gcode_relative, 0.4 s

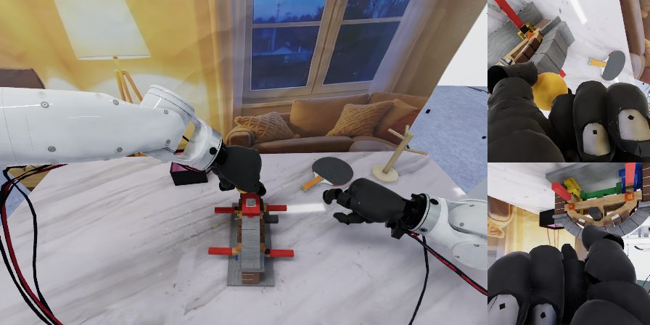R 445 -211 194, 8 62 -78, -84 -38 -39, 20, tips -53 -115 189, -42 -143 198, -50 -116 104, -25 -109 113, -14 -106 107. L 495 -2 233, 26 3 -96, 12 -99 0, 37, tips -26 113 211, -11 150 211, -23 116 122, -2 109 119, 11 106 112. Camera 164 -9 619, 72 1 -69, 0 -100 -2

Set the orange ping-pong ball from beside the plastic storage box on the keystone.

T1 G91 G1 X0.0 Y0.0 Z0.0 A0.0 B0.0 C0.0 S22.3
T2 G91 G1 X-18.3 Y-14.2 Z-1.2 A-0.1 B0.1 C-5.1 S0.0
